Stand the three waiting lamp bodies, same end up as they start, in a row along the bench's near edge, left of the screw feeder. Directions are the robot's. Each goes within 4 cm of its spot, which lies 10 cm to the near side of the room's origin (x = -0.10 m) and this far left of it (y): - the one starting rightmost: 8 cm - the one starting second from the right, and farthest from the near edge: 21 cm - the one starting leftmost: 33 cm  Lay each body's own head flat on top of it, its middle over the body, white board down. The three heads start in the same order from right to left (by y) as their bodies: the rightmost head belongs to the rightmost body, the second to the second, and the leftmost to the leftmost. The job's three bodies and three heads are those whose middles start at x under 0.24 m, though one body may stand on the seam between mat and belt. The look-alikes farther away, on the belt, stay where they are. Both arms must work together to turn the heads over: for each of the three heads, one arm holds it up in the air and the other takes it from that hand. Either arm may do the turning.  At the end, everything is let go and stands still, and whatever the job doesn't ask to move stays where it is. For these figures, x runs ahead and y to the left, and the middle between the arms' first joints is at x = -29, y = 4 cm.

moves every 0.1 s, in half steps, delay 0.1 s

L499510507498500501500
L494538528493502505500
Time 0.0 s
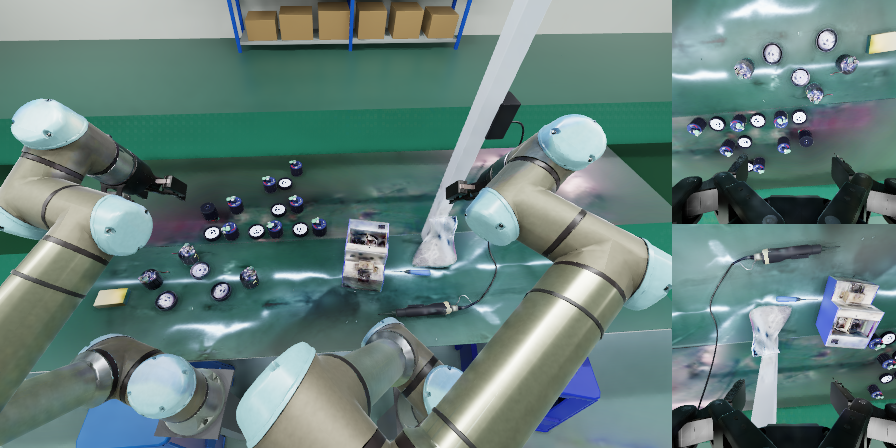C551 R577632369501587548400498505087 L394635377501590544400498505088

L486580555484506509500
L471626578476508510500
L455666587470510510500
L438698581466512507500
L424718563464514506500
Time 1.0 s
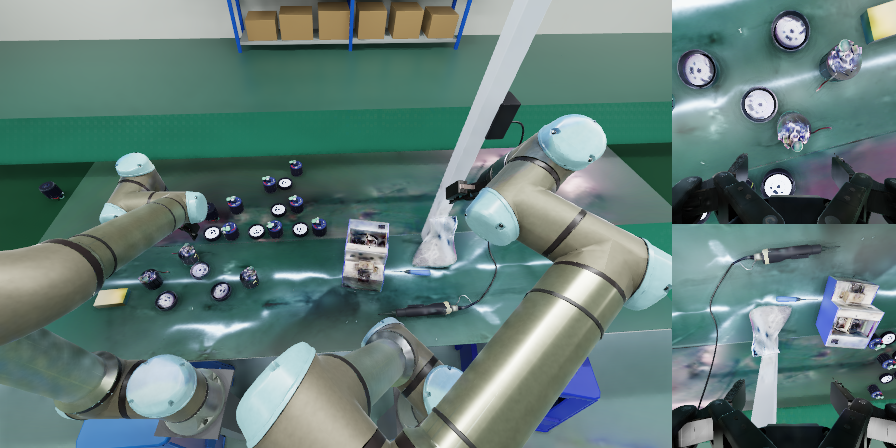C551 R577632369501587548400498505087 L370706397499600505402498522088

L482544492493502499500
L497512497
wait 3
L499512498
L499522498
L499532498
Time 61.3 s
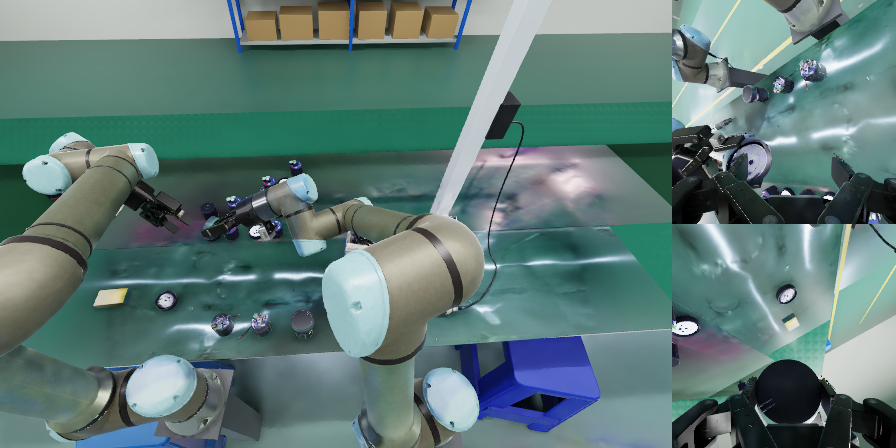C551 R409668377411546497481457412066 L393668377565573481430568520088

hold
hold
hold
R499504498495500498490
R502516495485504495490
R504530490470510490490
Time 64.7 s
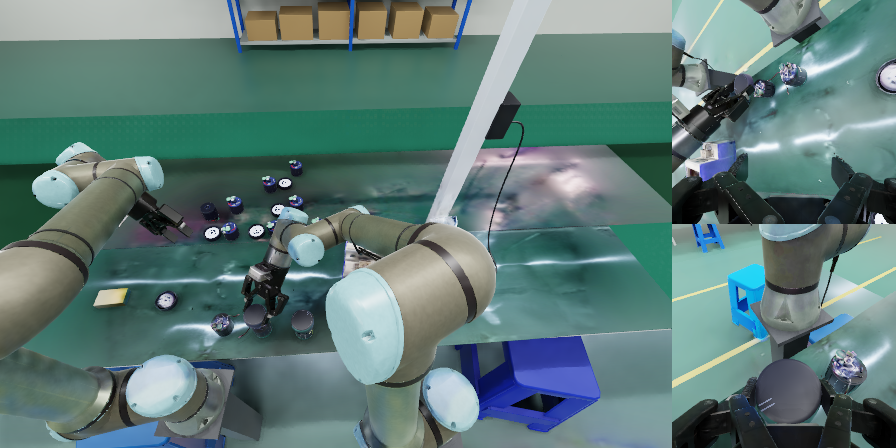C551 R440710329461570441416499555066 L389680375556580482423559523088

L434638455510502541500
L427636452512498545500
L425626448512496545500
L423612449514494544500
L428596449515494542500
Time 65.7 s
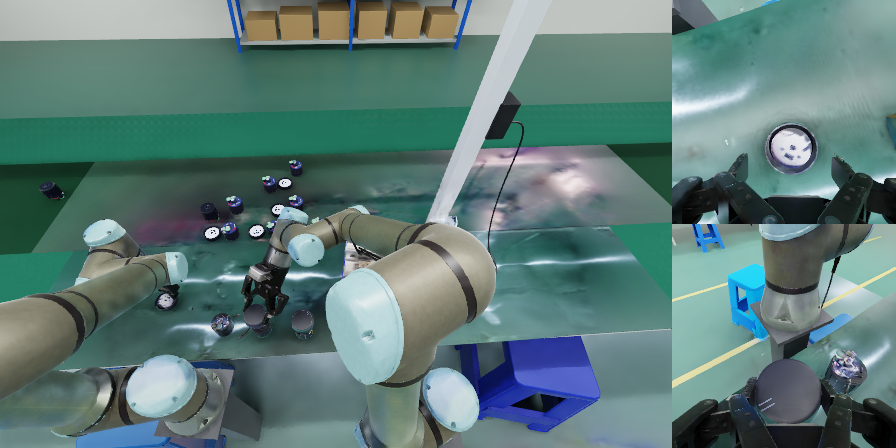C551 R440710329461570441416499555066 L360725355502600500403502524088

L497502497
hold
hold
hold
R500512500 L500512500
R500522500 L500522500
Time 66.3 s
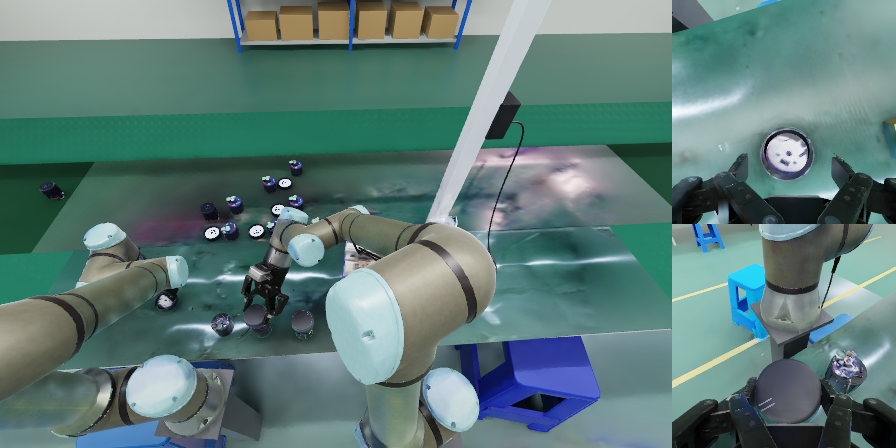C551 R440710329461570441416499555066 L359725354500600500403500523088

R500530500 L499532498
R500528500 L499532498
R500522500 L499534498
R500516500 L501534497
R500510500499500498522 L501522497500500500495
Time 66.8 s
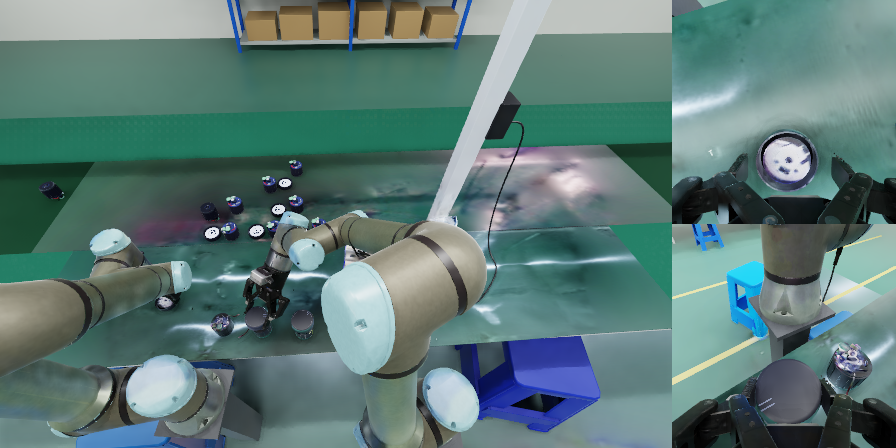C551 R440715330460570441416499555066 L359732354500600500403500523088

R500506500499500498522 L501512497500500500495
R500504500499500498522 L500502500500500500461
R500502500500500500514 L499502498500500500465
R500490500 L499500498500500500467
R500478500 L500500500500500500481
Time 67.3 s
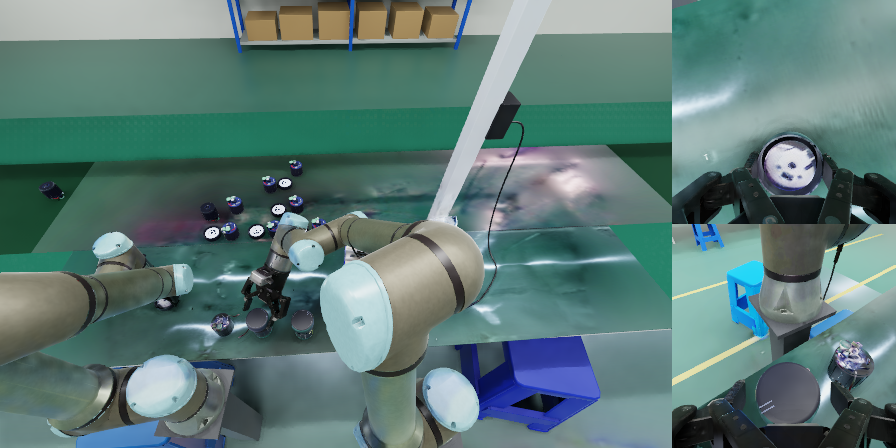C551 R440716329461571441417500555087 L359734354500600500403500523067

R500466500 L500500500500500500481
R499466503 L500500500500500500481
R499478503 L499500498
R500478500 L500488500
R500474500 L500478500
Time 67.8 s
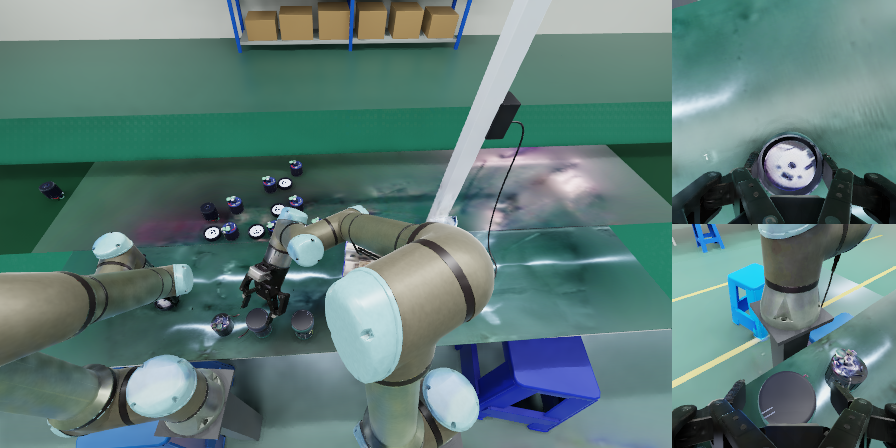C551 R440710329461570441417500555087 L359734354500600500403500523067

R500464500 L503470501494502485490
R499466503 L503472501490506470490
R500466500 L503470501485508458490
R499466503 L504470498485508458490
R500466500 L504470498485506458490
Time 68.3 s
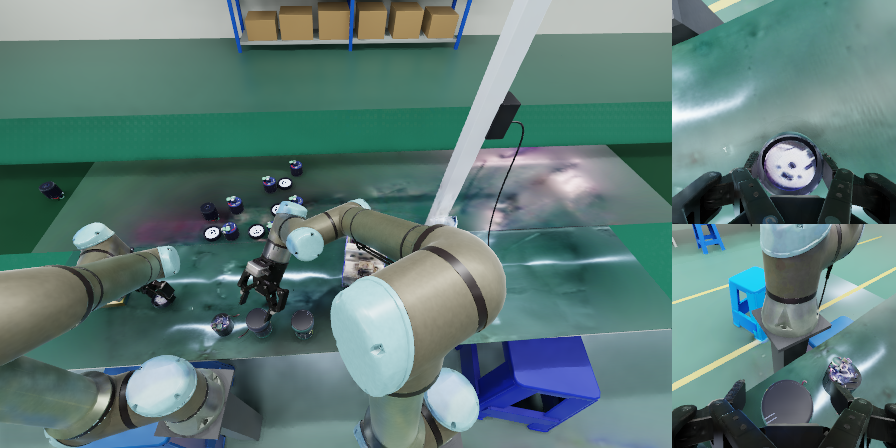C551 R440703329461570441417500555087 L360728354518598493405519525067

R499466503 L502470499485506458490
R500478500 L501482502491504473490
R499488503 L501492502495502489490
hold
hold
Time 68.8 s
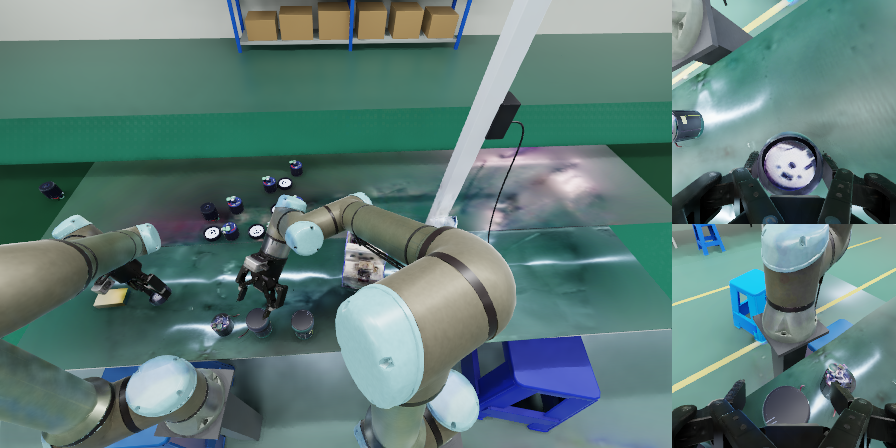C551 R440699330461570441417500555087 L360723354538591485413541526067

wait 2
L506494504498500496490
L527478513499500487490
L558450526498498473490
L584422537499496460490
L602394549497494450490
L607372556497492445490
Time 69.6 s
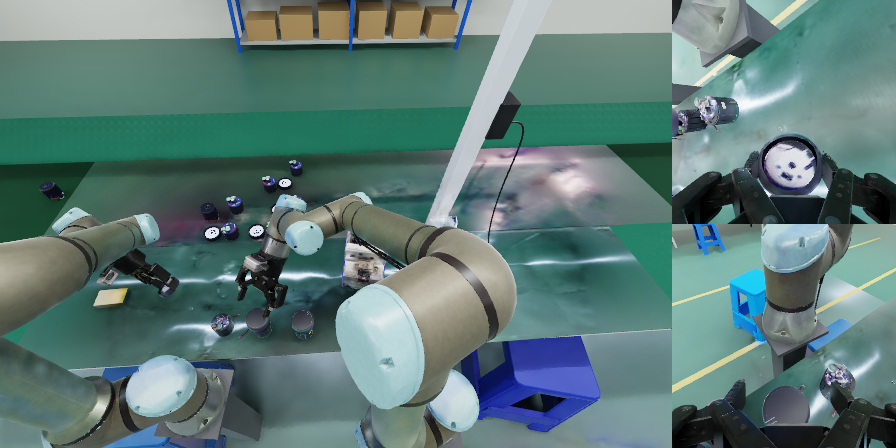C551 R440698330461571441417500555087 L371714358555582484421557524067

L608354564495488444490
L598348566495486446490
L585352567495484450490
L567368559496484458490
L548394550495486467490
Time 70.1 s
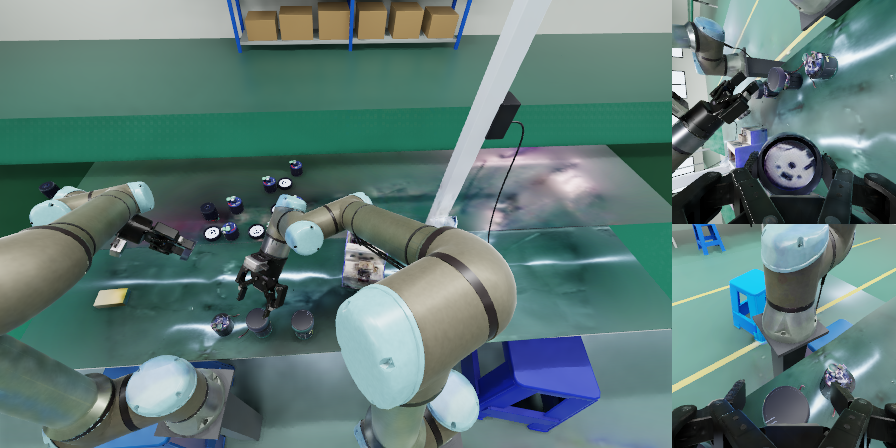C551 R440698330461571441417500555087 L393682372585552489449585514067

L528432532498490479490
L510468515501496491490
L503492503
hold
hold
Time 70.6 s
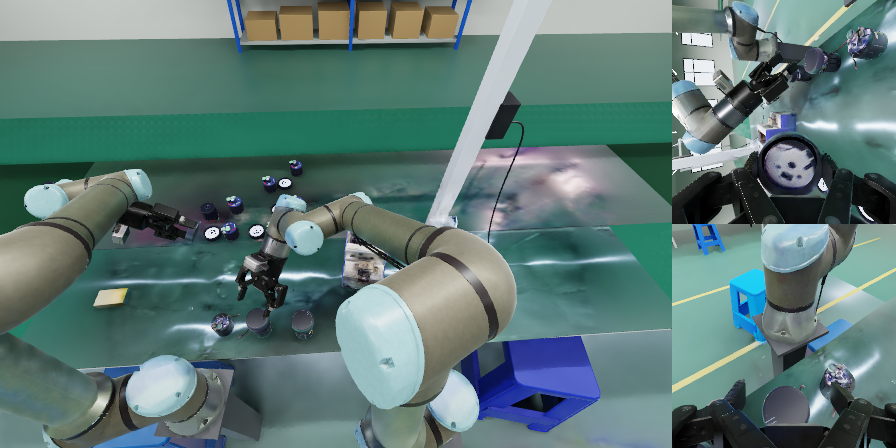C551 R440698330461571441416500555087 L398670377591541493459591511067

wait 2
R499500503503498501500
R490502513507496508500
R481506527516492517500
R467508541524488527500
R462510554532482532500
R453508564539478538500
R448504573548474543500
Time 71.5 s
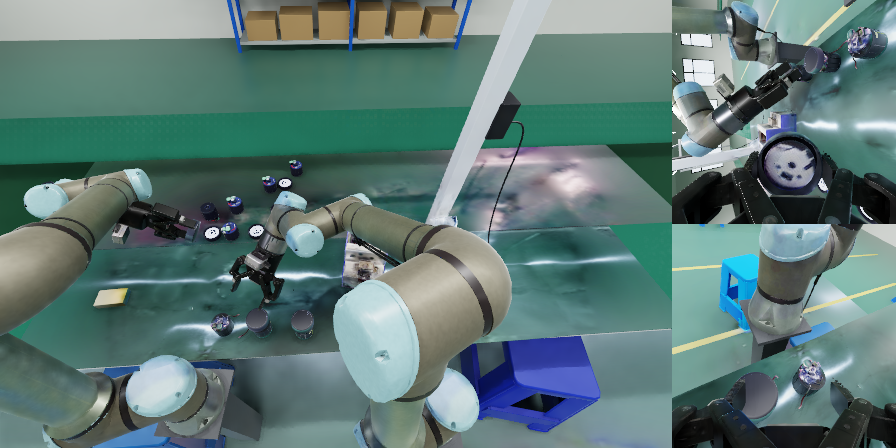C551 R433699338453573450414476545087 L398670377591542493459591511067

R442496582554470547500
R441490584561468549500
R439482585565466549500
R441474582572464551500
R445468576576462549500
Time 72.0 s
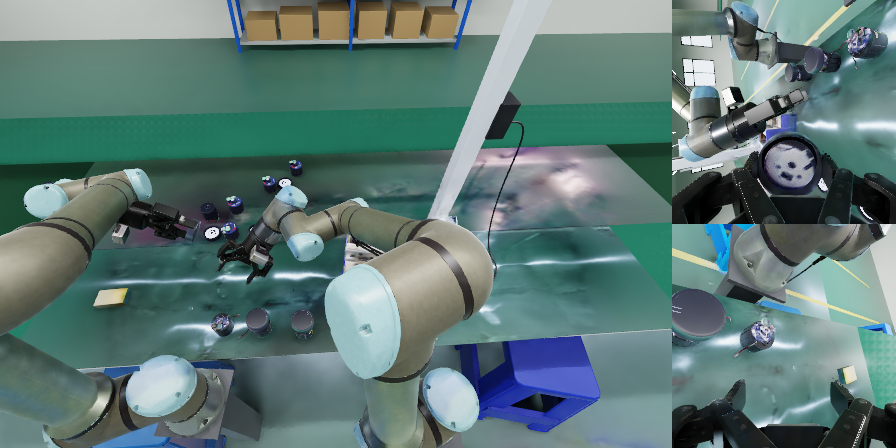C551 R420696357435570470426433502087 L398670377591542493459591511067

R451462570579462546500
R455456564580462543500
R460452555581464540500
R467450546582466536500
R473450535580468532500
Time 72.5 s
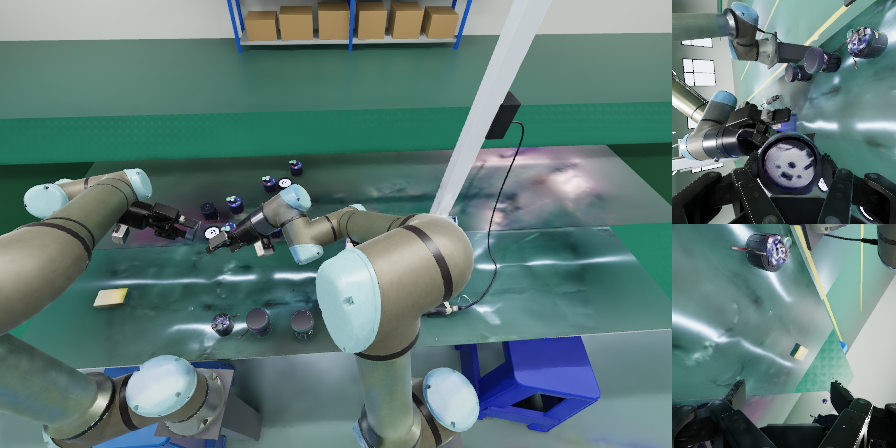C551 R409685372418557489461432438087 L398670377591542493459591511067

R477454524577470529500
R483458516569474526500
R487462510563478522500
R491468506554482517500
R494476502545486514500
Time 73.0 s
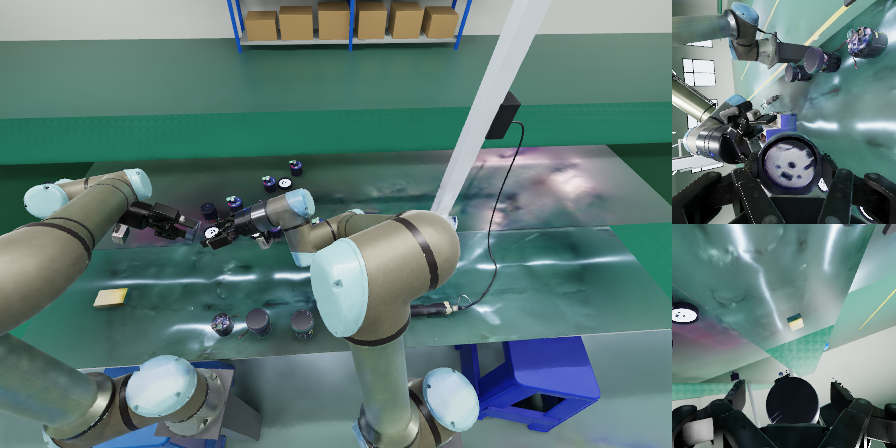C551 R405674377409541499489473404087 L398670377591542493459591511067

R498484501532490511500
R500494500520494507500
R500502500508498503500
R499506498
R499506498
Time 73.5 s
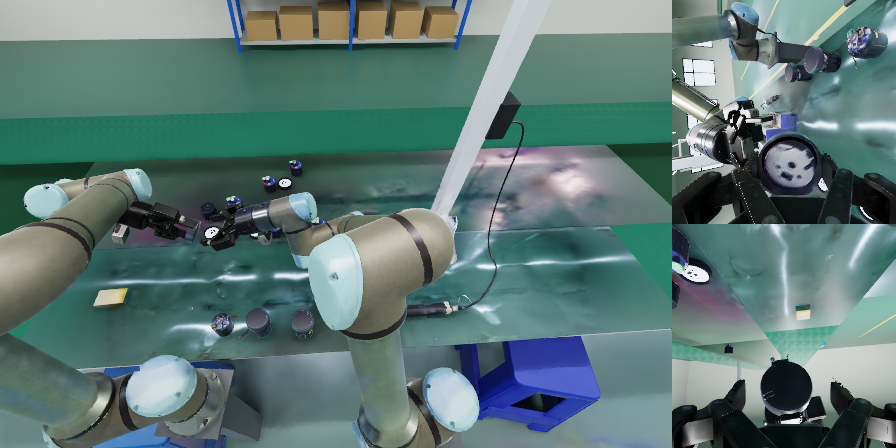C551 R404670377406534501496493400087 L398670377591542493459591511067

R499506498
R500506500
R500504500
hold
hold
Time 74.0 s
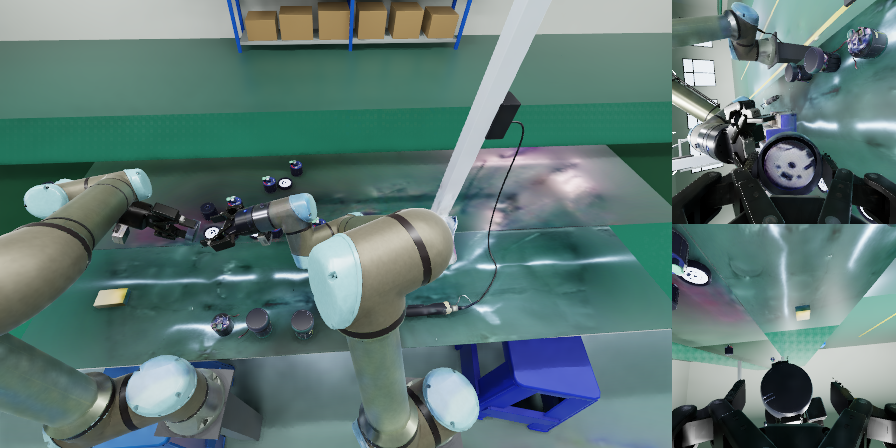C551 R404671377406534501496492400087 L398670377591542493459591511067

hold
R490504502 L511506500
R479508502 L521510498
R471510503 L529514497
R470510501 L527512498
R481506501 L517508500
R489502500500500500495 L508504499
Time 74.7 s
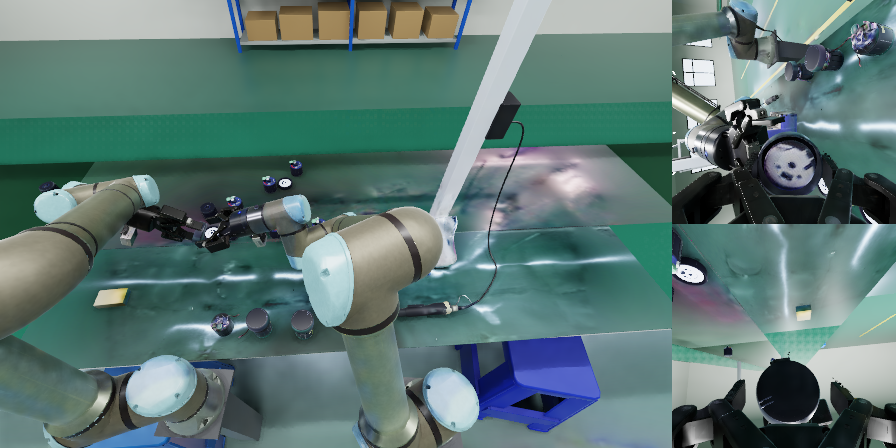C551 R400673378406535501496492400087 L403672377591542493459591511067

R494498502502500499495
R496498502502500499461
R498498501500500500465
R501500502500500500466
R500498500500500500482
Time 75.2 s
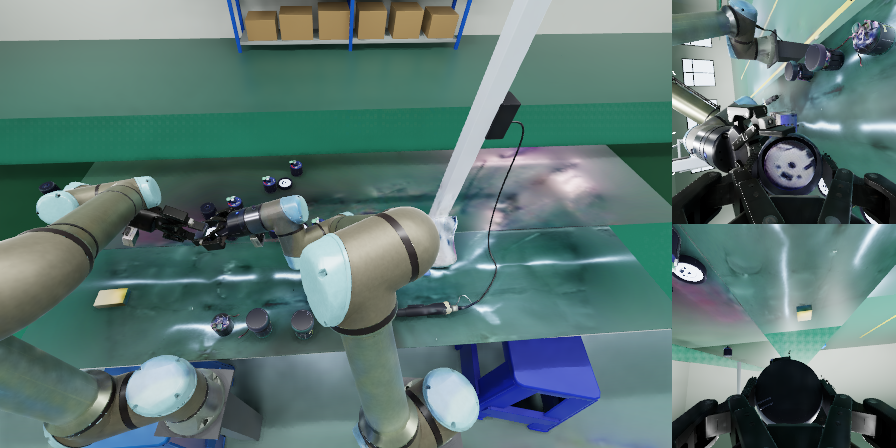C551 R399673378406535501496492400066 L403673377591542493459591511067

R500498500500500500482
R500498500500500500482
L500500500500500500521
L500500500500500500521
L498500501500500500521
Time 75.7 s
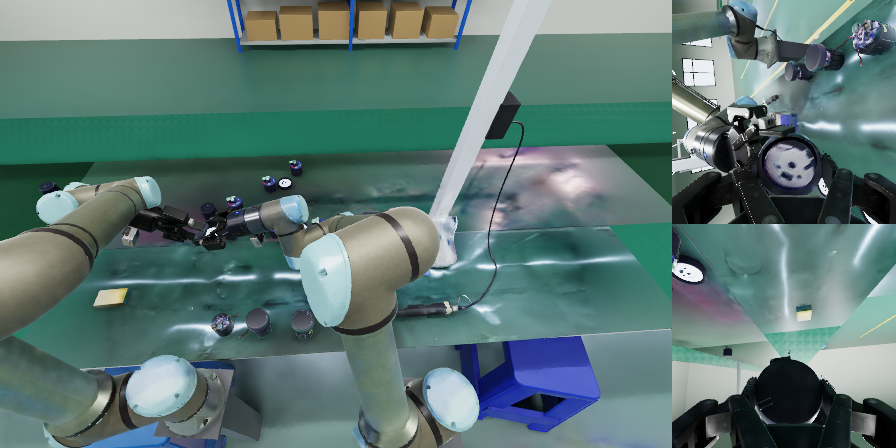C551 R399674378406535501496492400066 L403673377591542493459591511071

L498500501500500500512
R509492501 L490494502
R520486501 L481490501
R528482499485504495490 L473484502
R528484499470506490490 L473484502
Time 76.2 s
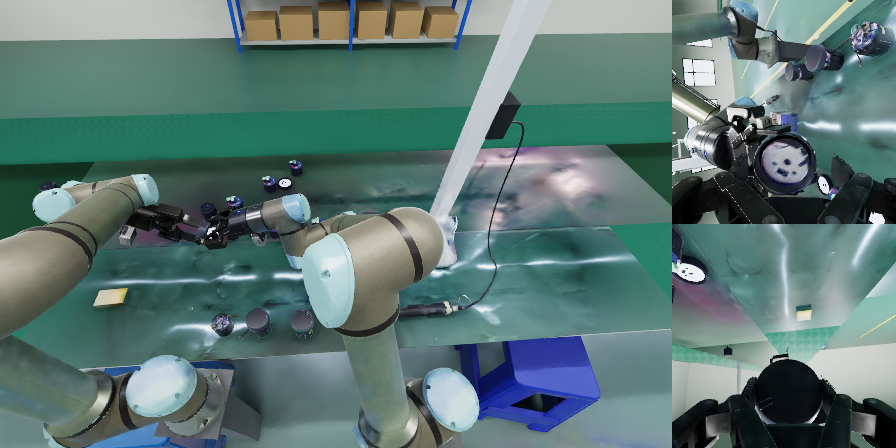C551 R401672378406535501495491400065 L401671377591541493459591511088

R527484498458510487490 L473484502
R528484499457510485490 L473484502
R528482499457510485490 L473484502
R528482499460510486490 L473484502
R517488500475506493490 L481492501
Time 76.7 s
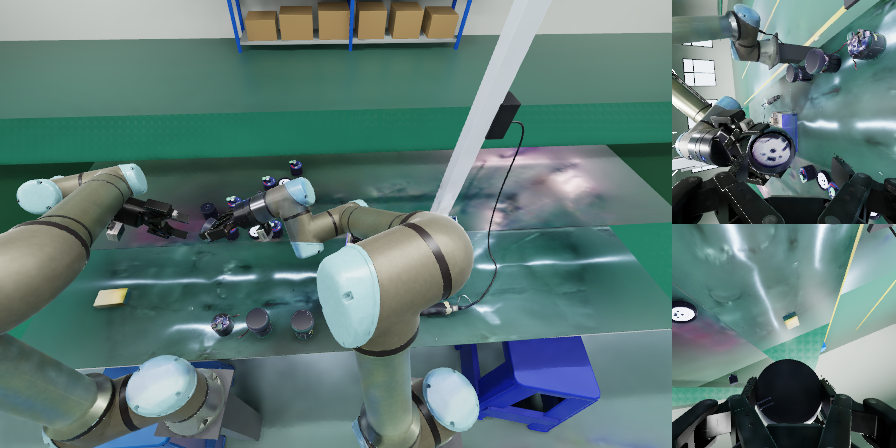C551 R407669377411545495486462409065 L396668378591541493459591511088

R506492500490504497490 L492496501
hold
hold
hold
hold
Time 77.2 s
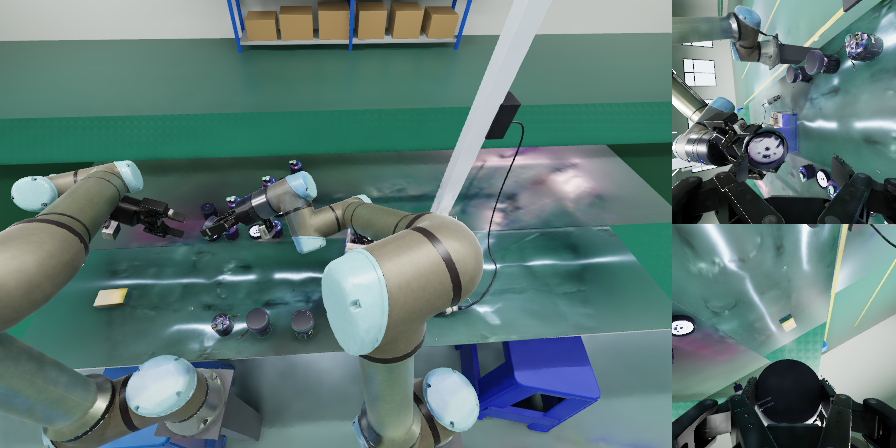C551 R408667377411546494483456412065 L394667378591541493459591511088

R499506498497500497490
R496516495486502493490
R490532491471508488490
R483546485456512481490
R479562476443518476490
R479572465433520467490
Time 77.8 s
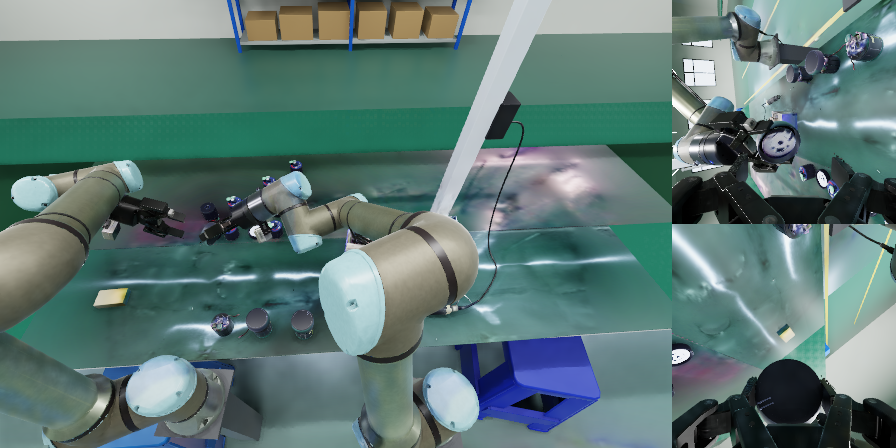C551 R406674375415552488474441423065 L394667378591542493459591511088

R481582454426524461490
R485586441423526454490
R491588430421530448490
R498584421422532441490
R505580416425532438490
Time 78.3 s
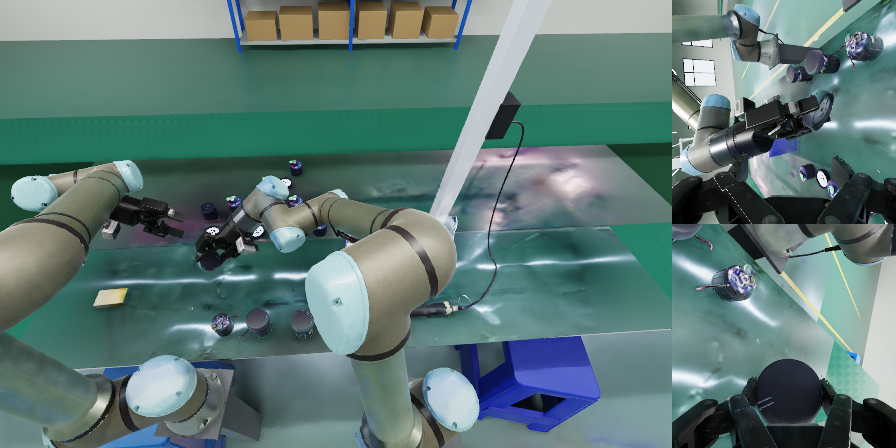C551 R403692362432566469439425474065 L394667378591542493459591511088

R511572411431530435490
R517562409436530433490
R522550411443526435490
R526538416453524437490
R526530427460520445490
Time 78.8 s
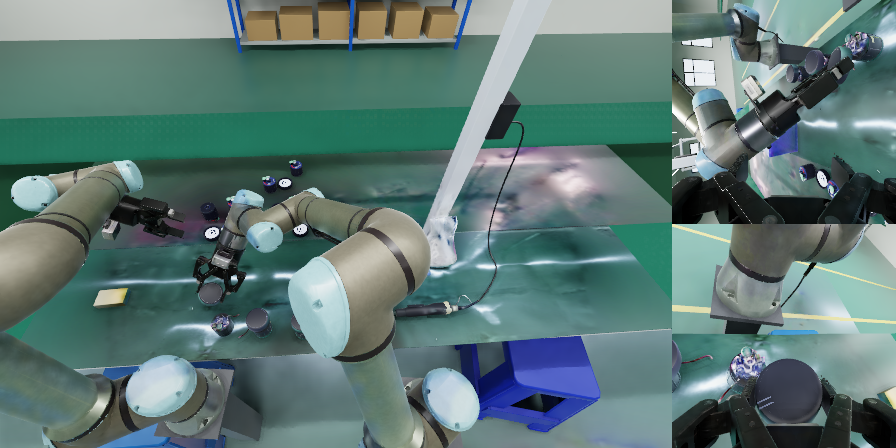C551 R407706342458572445409465523065 L394667378591542493459591511088

R525520438470516452490
R519514456477512464490
R512508471487506477490
R504504490494502491490
hold
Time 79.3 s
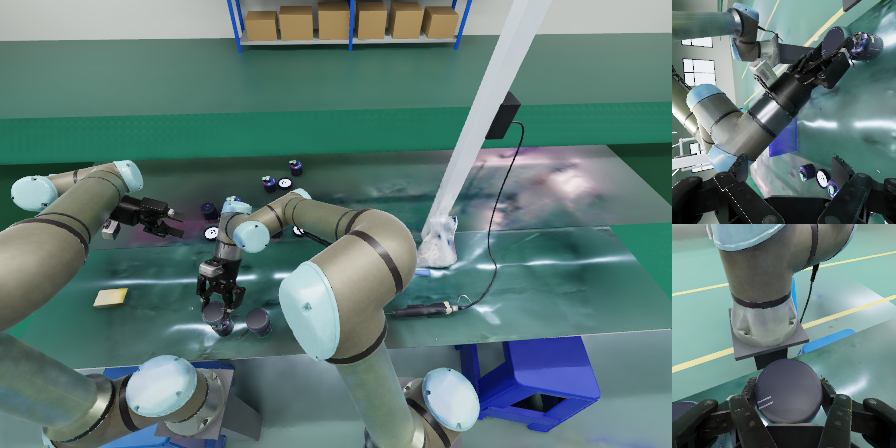C551 R411710331474570434407499536065 L394667378591542493459591511088

hold
hold
hold
R500512500
R500524500
R500530500
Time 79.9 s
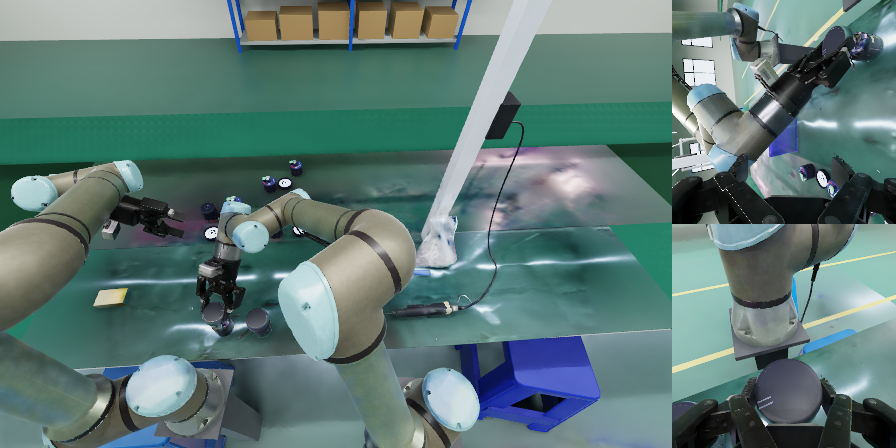C551 R411711331474570434407499536065 L394667378591542493459591511088

R502528499
R502520499
R502514499
R500508500499500498522
R502506499499500498522
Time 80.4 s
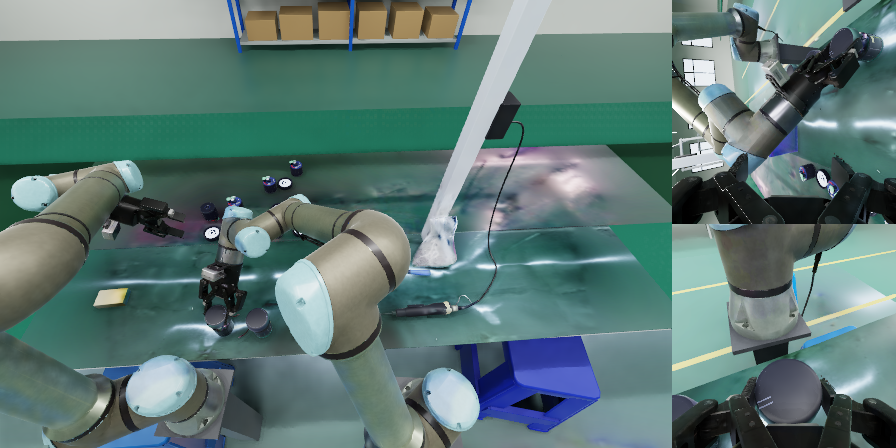C551 R411715331474570434407499536065 L394667378591542493459591511088

R501504497500500500522
R501502497500500500514
R499488498
R500474500
R500464500
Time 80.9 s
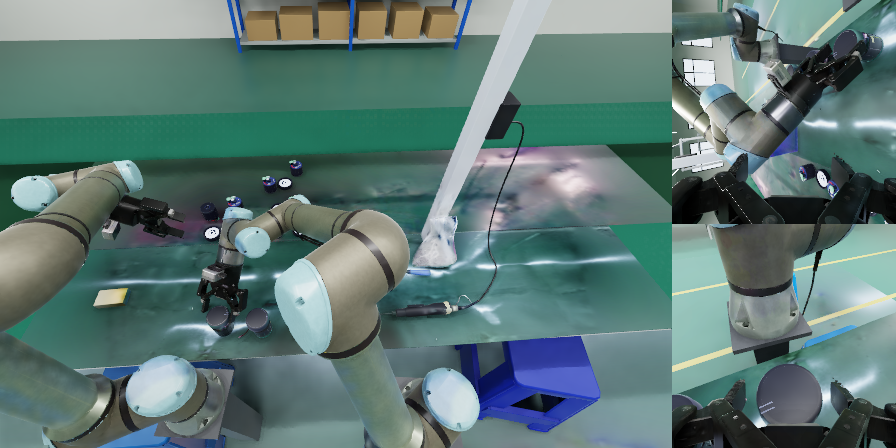C551 R411715331474570434407500536087 L394667378591542493459591511088

R500464500
R500464500
R500464500
R500464500
R500464500
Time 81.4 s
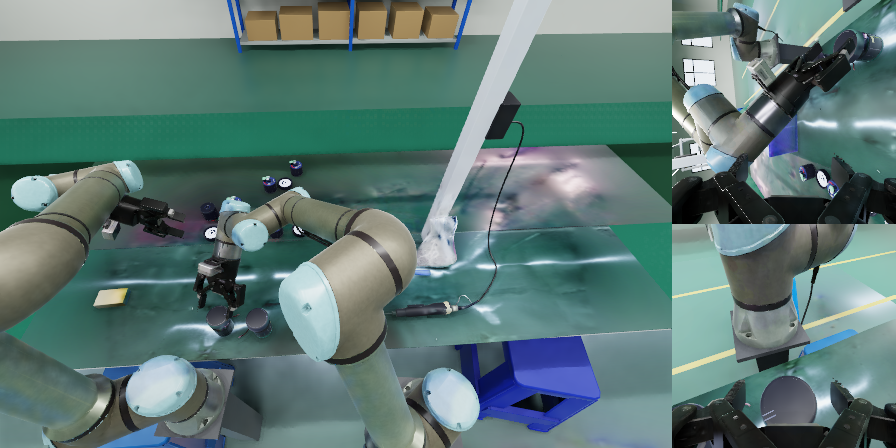C551 R411708331474570434407500536087 L394667378591542493459591511088

R500464500
R500464500
R500476500
R500488500
hold
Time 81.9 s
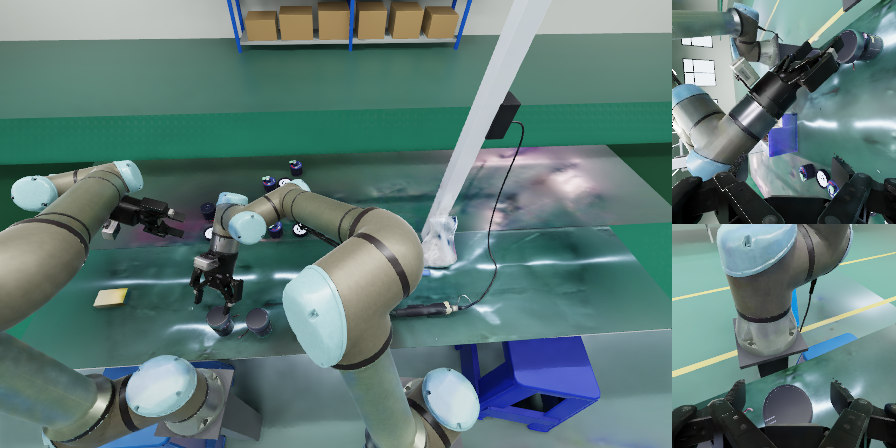C551 R411702331474570434407500536087 L394667378591542493459591511088

hold
hold
hold
hold
hold
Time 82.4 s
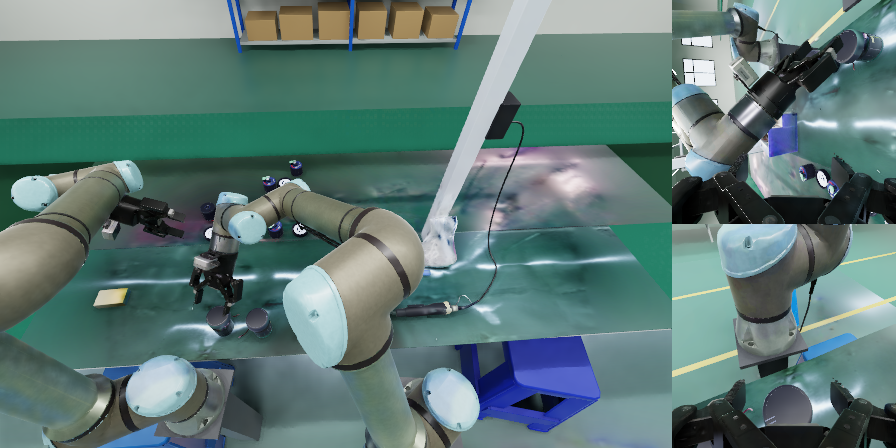C551 R411701331474570434407500536087 L394667378591542493459591511088

hold
hold
hold
hold
hold
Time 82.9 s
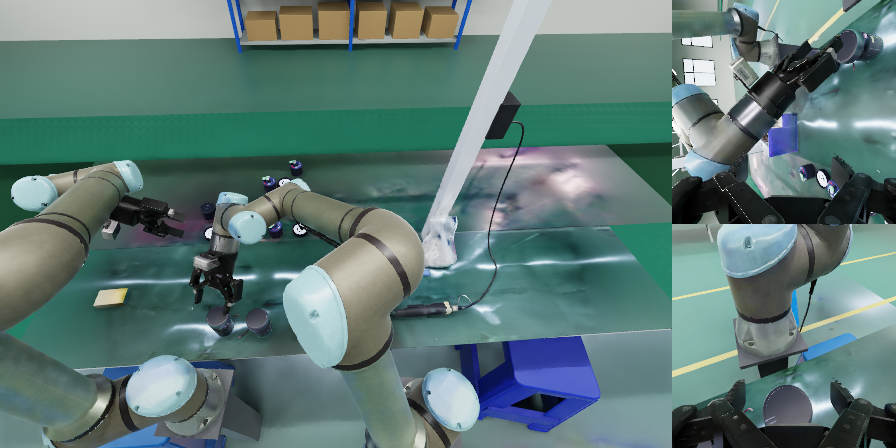C551 R411701331474570434407500536087 L394667378591542493459591511088

hold
hold
hold
hold
hold
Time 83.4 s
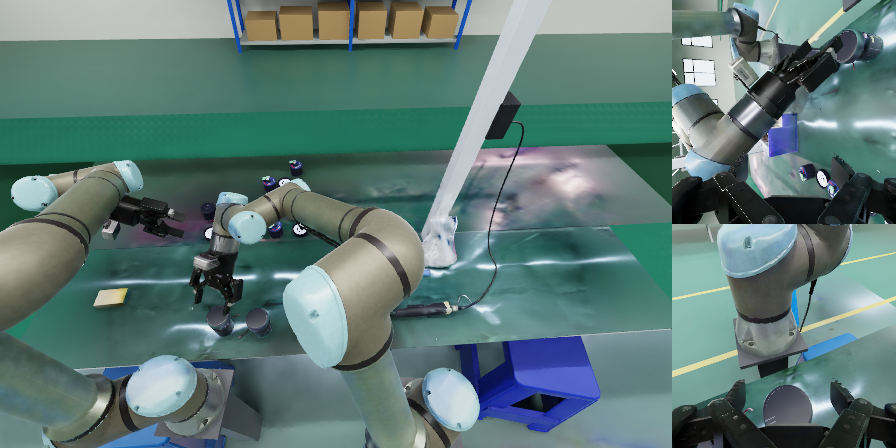C551 R411701331474570434407500536087 L394667378591542493459591511088

done
